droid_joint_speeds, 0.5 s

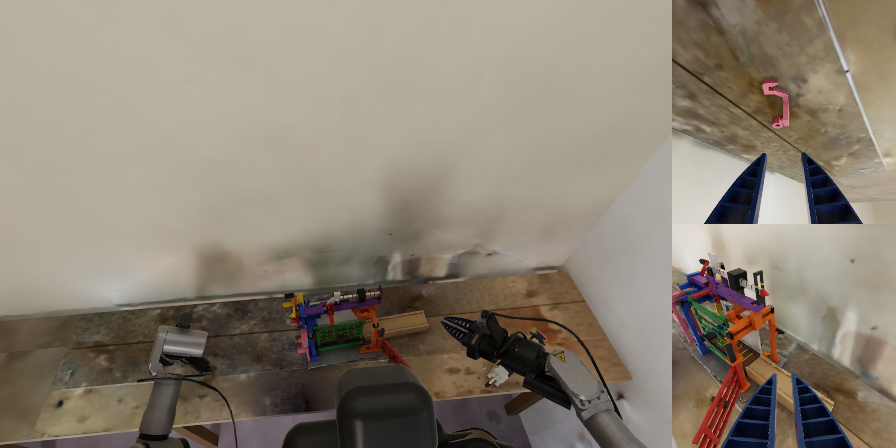R joints 66 -76 -58 -129 16 -36 4, 329 -280 270, 67 67 -32, 70 -71 0, 12. L joints -18 66 5 -99 37 94 -154, 403 557 96, 28 43 -86, -85 52 -2, 29. Camera -65 41 1203, 65 -4 -76, -9 -100 -3

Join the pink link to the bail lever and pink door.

[0.00, 0.00, 0.00, 0.00, 0.00, 0.00, 0.00, 0.89, -0.05, -0.17, 0.03, 0.16, -0.20, -0.02, 0.11, 0.71]
